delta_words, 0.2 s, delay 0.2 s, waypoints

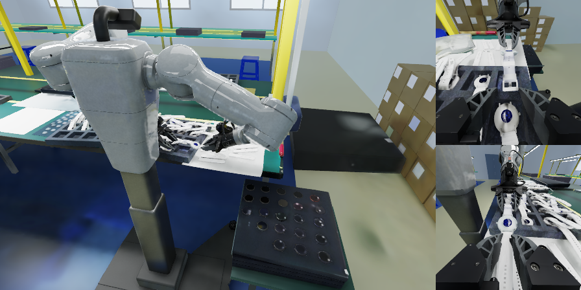R -58 556 809, -87 45 23, 26 0 97, 19. L -199 575 849, 78 59 -21, -26 1 -97, 41. Camera 612, 0 56 83, 100 0 0

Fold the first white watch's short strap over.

R right 1 tipright 1 close 19 L left 5 tipaway 0 close 1
